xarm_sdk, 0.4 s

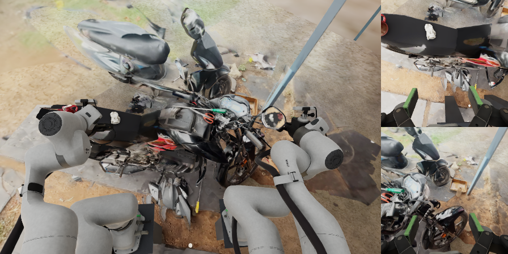R 352 -499 1185, 83 2 -56, 1 -100 -1, 91. L 344 355 1192, 47 0 -88, 2 -100 1, 91. Camera -142 -29 1981, 51 -3 -86, -6 -100 0
right.set_servo_cartesian([352.1, -498.6, 1185.2, -179.0, -55.9, -0.2])
right.set_gripper_position(848)
left.set_servo_cartesian([344.4, 354.7, 1192.0, 179.4, -28.3, 1.2])
left.set_gripper_position(850)

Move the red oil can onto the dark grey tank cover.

left.set_servo_cartesian([369.1, 386.0, 1180.4, 180.9, -25.9, -5.2])
